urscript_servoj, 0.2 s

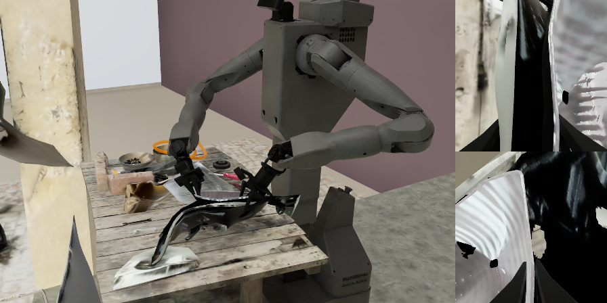R joints -58 -16 89 74 -73 -27 22, 536 249 152, -7 83 -55, 88 -21 -43, 9. L joints -40 60 11 -124 81 37 -27, 407 383 160, 56 -12 -82, -4 -99 12, 48. Camera 982 1752 894, -33 -88 -34, -94 35 0
servoj([-1.0138, -0.2730, 1.5600, 1.2965, -1.2724, -0.4795, 0.3851]) # right
rq_move(230) # right
servoj([-0.6937, 1.0500, 0.1838, -2.1687, 1.4053, 0.6500, -0.4633]) # left
rq_move(118) # left

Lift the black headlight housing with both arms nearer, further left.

servoj([-1.0343, -0.2853, 1.5259, 1.3706, -1.3090, -0.5217, 0.3402]) # right
rq_move(255) # right
servoj([-0.7971, 1.0336, 0.3454, -2.2230, 1.4256, 0.6878, -0.4105]) # left
rq_move(241) # left
